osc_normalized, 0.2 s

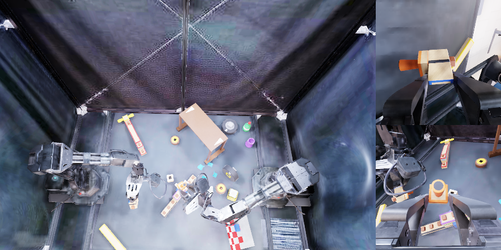R -47 -8 211, 56 66 -49, 59 -74 -32, 31. L -79 222 120, -57 11 -82, -82 -5 57, 30. Camera -228 6 1245, 42 -3 -91, 1 -100 3

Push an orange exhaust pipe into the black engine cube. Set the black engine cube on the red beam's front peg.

[-0.098, 0.226, 0.171, 0.107, -0.084, 0.133, 0.41, 0.008, -0.146, 0.191, 0.088, 0.302, 0.427, 0.41]
